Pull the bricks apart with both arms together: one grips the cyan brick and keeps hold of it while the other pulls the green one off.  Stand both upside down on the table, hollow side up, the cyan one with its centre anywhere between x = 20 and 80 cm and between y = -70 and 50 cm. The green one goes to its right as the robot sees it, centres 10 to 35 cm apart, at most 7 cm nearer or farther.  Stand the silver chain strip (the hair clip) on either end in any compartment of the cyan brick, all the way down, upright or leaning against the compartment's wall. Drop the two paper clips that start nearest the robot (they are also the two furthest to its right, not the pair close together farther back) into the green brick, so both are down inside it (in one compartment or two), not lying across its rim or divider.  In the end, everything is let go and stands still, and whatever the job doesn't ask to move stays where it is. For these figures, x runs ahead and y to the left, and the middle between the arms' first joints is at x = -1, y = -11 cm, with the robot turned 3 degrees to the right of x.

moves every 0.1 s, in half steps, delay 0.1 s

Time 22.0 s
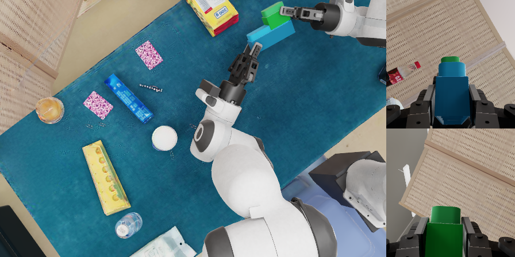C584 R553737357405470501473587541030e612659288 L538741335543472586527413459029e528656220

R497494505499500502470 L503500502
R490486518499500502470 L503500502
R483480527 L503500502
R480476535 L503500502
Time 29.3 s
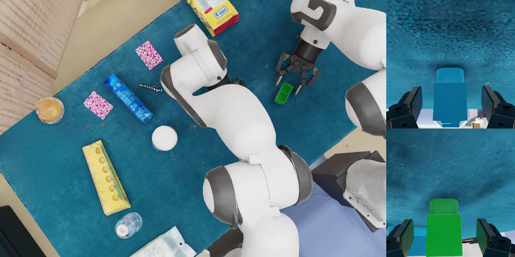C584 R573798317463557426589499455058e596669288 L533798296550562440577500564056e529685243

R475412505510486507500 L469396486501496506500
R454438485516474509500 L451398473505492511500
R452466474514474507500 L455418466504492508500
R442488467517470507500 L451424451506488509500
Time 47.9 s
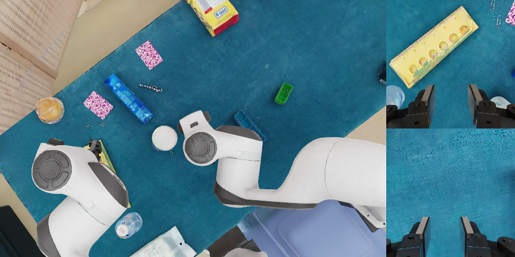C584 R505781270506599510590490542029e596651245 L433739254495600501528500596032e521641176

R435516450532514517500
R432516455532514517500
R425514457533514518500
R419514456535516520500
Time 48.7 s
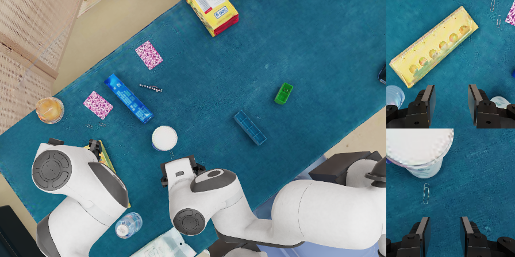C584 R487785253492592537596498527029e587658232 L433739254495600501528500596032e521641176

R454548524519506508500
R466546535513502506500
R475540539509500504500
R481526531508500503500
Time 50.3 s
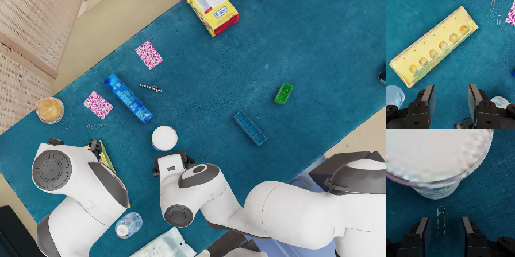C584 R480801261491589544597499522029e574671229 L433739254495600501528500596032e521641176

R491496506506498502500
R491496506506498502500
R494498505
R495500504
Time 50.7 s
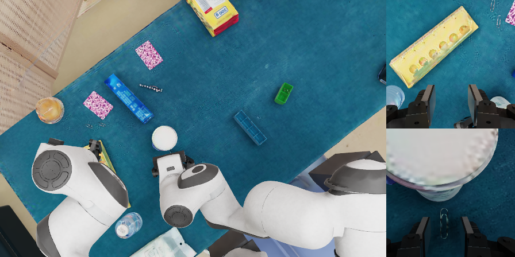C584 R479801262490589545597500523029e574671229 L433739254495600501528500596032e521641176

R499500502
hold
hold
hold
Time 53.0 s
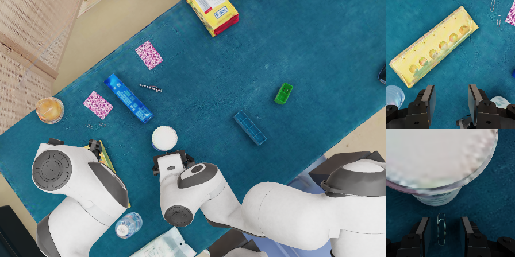C584 R479803263490588547598499522029e573673229 L433739254495600501528500596032e521641176

R492510502497500501472
R495510504497500501475
R502510504498502499485
R506504502498502499493
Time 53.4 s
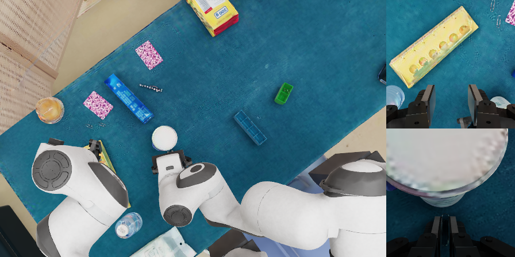C584 R478803263489588547597500522007e573673229 L433739254495600501528500596032e521641176

R506504502498502499493
R504504501498502499493
R506504502
R506504502
R504504501
R504504501
R506504502
R504504501
R504504501
R504504501
R504504501
R504504501
R504504501
R504504501
R507490497
R507474493
R510450478
R515426461
R516426460
R524412451
R533404445
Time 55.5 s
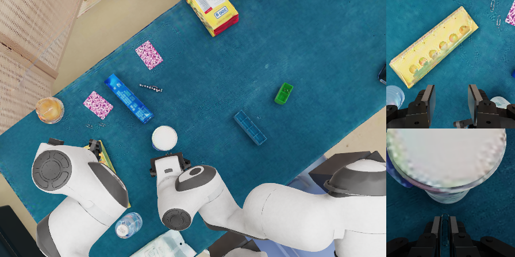C584 R476798260488588546597502522007e575671229 L433739254495600501528500596032e521641176

R539418451499500494493
R564424471492496490493 L509510516
R589432494486490485493 L517520531
R593442506484488484493 L520522538
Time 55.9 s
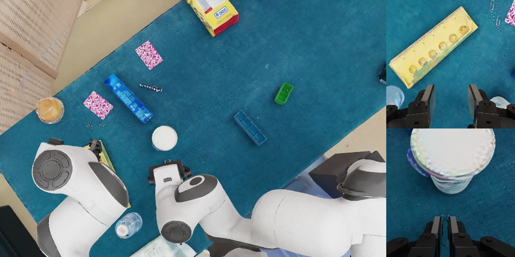C584 R477789255488588546597501523007e580665229 L433740254495600502528500596032e521641176

R602450522480486484493 L527534553
R604456529477484484493 L529544567
R606464530474480485493 L532552576
R608466531474478485493 L535556580
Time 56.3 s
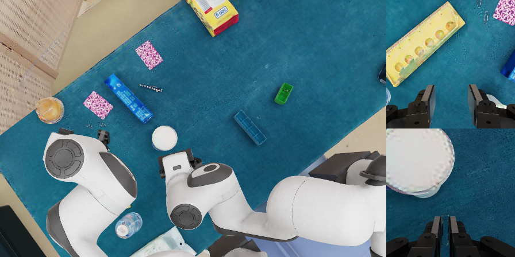C584 R487785261493592539596496528007e586658234 L438743261495600503529499596032e521641179

R606466530474478485493 L533558582
R605466527473478486493 L532556583
R603466523473476486493 L528552585
R603466523475476487493 L526550589
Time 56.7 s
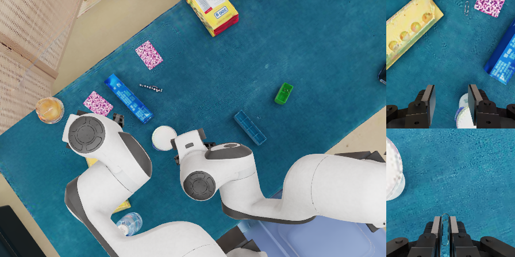C584 R499783269498596528593492536007e593653241 L445751272495600503529499596032e521642187

R603466523475476487493 L523550589
R580470507481482492493 L512536567
R580472507481482492493 L511538568
R585474508480480491493 L515540574
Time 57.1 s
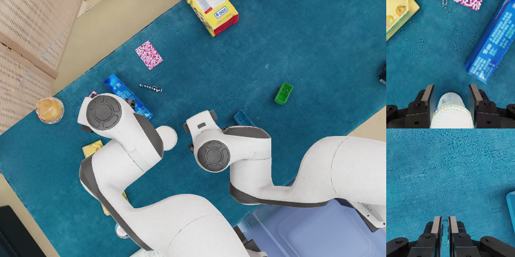C584 R509781277501598519590491544007e600649246 L451757282495600503529499596032e521645196

R593476513478478487493 L521544583
R578476508481482489493 L515536566
R581476510481482489493 L517542570
R584476509479482488493 L520544577
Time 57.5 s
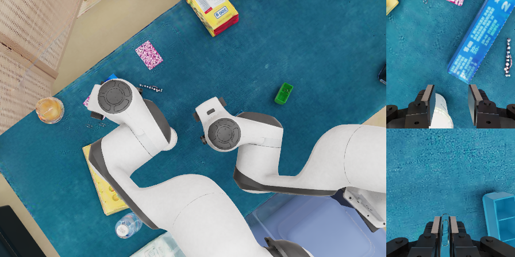C584 R517781282504599512586490550007e604647248 L455761291495600503528499596032e522647203

R593478513478480487493 L524548585
R577478505482484490493 L517540570
R578480508480482491493 L517544573
R582482508478480490493 L520546577
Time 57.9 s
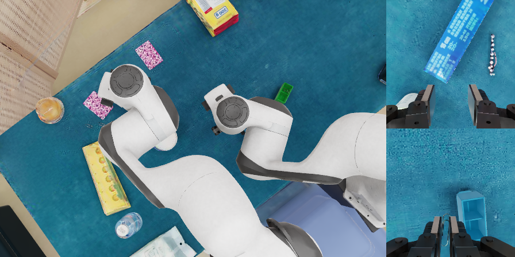C584 R526780288509599505582489556008e607646251 L460766299495600502528499596032e522651210

R592484515476480488493 L526550586
R573484507481484492493 L517542570
R578484510480484491493 L517550570
R582484511477480491493 L517558570
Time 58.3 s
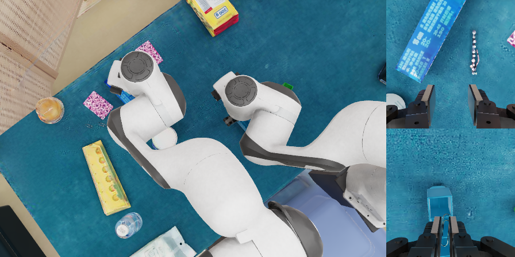C584 R535780294515599498578489562008e609645253 L464771308495600502528499596032e523655216

R584484512475480490493 L517562570
R590484518474480489493 L511572558
R593484521474478489493 L502578546
R587484519474478489493 L496578534
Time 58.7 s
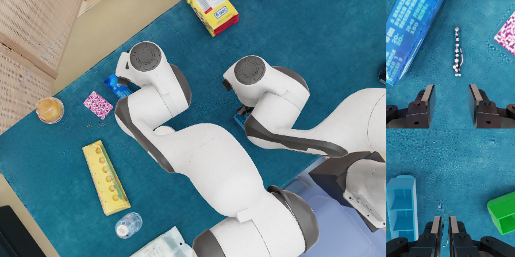C584 R546781301521597491572490568008e611645255 L467779315495600502528499596032e523660223

R581484520472480491493 L493576524
R572486519474480492493 L491570520
R562486516477482491493 L490562518
R551488511479484492493 L491554516
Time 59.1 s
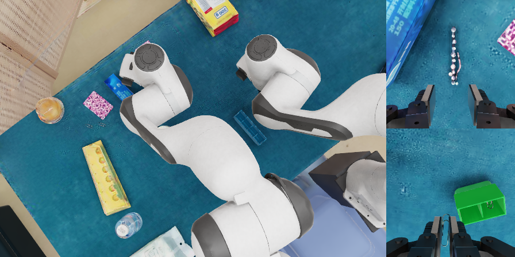C584 R558781307528595484567494574008e612645258 L467788316495600501527500596032e522665228

R532490500485486494493 L491538516
R522500496485486494493 L493536517
R516506491486488495493 L493536517
R516508491487488494493 L494538515
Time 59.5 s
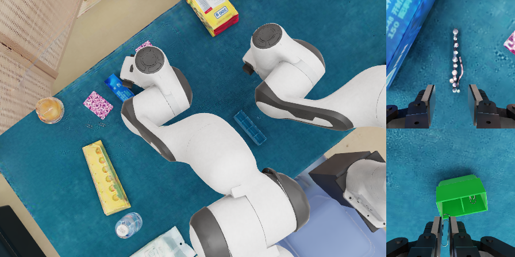C584 R563781310531593480564496577008e612646259 L466793316494600501526500596032e521667230

R516508491487490494493 L494540515
R516506491486490495493 L495538514
R513504492486490495493 L494536515
R513502492488490496493 L494536515
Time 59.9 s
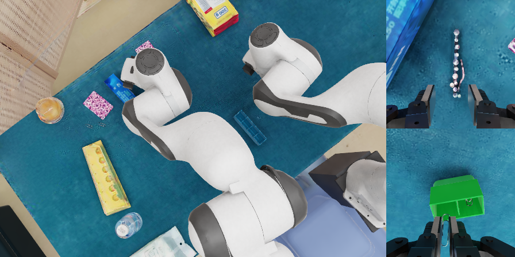C584 R565784311533592478561496579008e609647261 L466796316494600501526500597032e521669231

R511500491488492496493 L494532515
R508496489490492498493 L497528515
R505492486490494498493 L497522515
R503488485490494500493 L497518515
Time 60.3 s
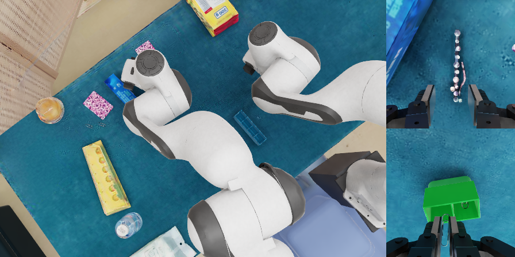C584 R566786312535591477560497580008e607648262 L466799316494600501526500597032e521670233

R503488485490494500493 L497514515
R504488483490494500493 L497514515
R503488482490496500493 L496514512
R501488484493498500493 L497512508
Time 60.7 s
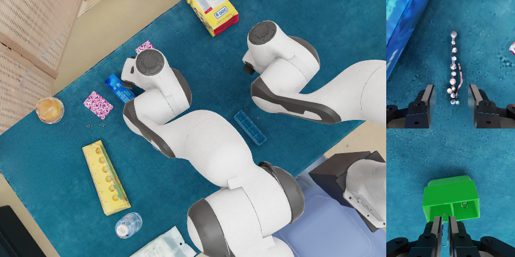C584 R567786312536590476559498581008e607648262 L466800317494600502527500596032e520671233

R501490488 L499508504
R500492493
R499494494
R499494494 L502494497
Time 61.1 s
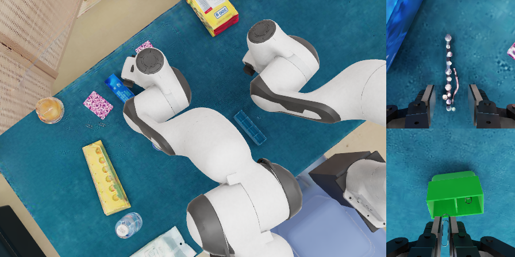C584 R567785310536590474558500581007e607648262 L465802318494600501528500596032e520673235

R501496496 L502494497
R499496497 L502496494
R501498496 L502496494
R501500496 L503496495
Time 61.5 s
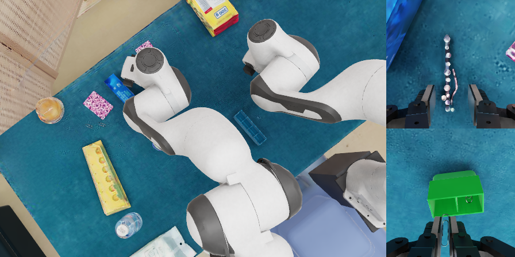C584 R567784310536590474558500581007e607648262 L465802319494600502528500596032e520673235

R501502496 L503496495
R502502497 L502496497
R502502497 L502496497
R504502498 L502494497
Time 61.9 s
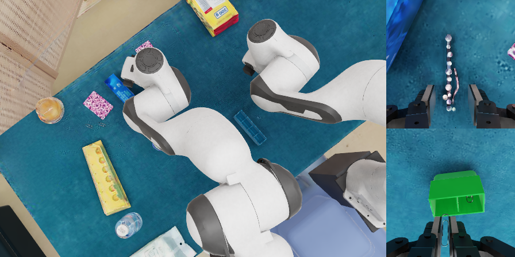C584 R566784310536590474558500581007e607648262 L465802318495600501528500596032e520673235

R504502498 L501496498
L501496498
hold
hold
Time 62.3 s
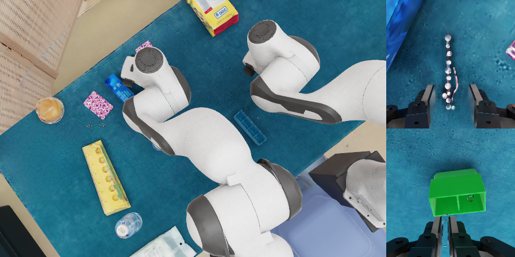C584 R567784310536589474558500581007e607648262 L465801318495600501528500596032e520673234

hold
L501502496
L501502496
L501502496
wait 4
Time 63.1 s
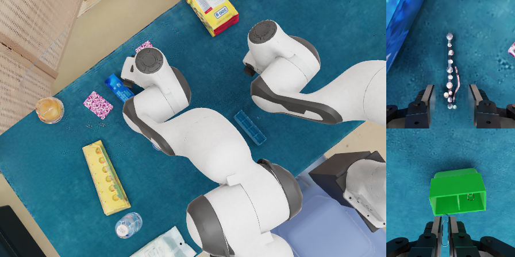C584 R567784310536590474558500581007e607648262 L466801318495600501528501596032e520673234

hold
R498510503498500496493 L499502502
R497518505494500491493 L499508502
R494528505490500486493 L498512499
R493536507487500481493 L497516501
R489530509487500484493 L497520501
R486524510491500489493 L497522505
R485516507493498493493 L495520507
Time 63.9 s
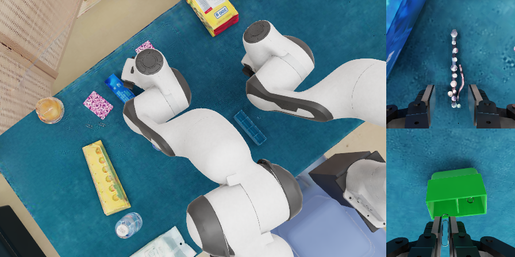C584 R568787310541587472559499581007e603650264 L466802317495600500528501596032e520672234

R487508505493498495493 L496516509
R488502504493498495521 L495516511
R488502504493500495521 L494516513
R489504505495500497520 L494516513503500502468
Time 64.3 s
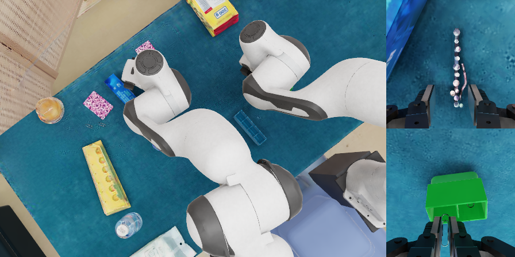C584 R567788310542586471559499581013e601652264 L466802316495600500528501596032e520673234

R494506505495500497511 L495516511502500501468
R499500504 L494512508502500501471
R502492504 L495506507502500501481
R502482501 L495506504500500500489
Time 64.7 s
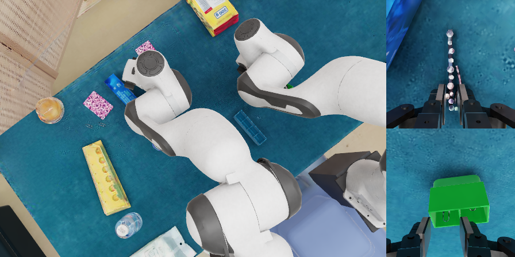C584 R566789310544584469559499581029e599653265 L466804317495600501528500596011e520673235

R500476500 L495506504500500500489
R504470498501498506500 L498478503500500500489
R508468496503498507500 L501448506
R513466492504498508500 L522426503501496496490
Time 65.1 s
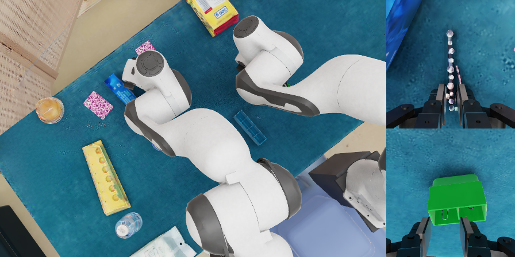C584 R565787311544584469559499581029e599653266 L466803317495600502528500596011e520673235

R517466490506500509500 L545408495500494490490
R524468487506500509500 L562400485499492487490
R529472486506500509500 L579400477499488484490
R532474486508498510500 L591406468498486482490
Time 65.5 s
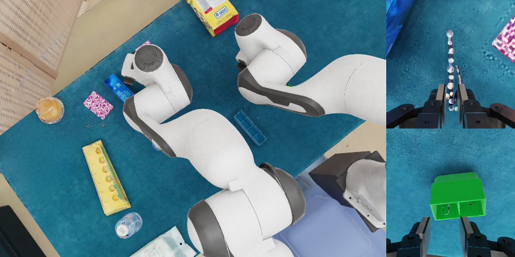C584 R565784311542585469559500581029e601652265 L469795320498600504527497596011e521669232

R531478487509498511500 L598412461499484480490
R527482489510498510500 L579432460499486484490
R527484489510498510500 L581436454499484480490
R528486491510498510500 L587438451501480474490
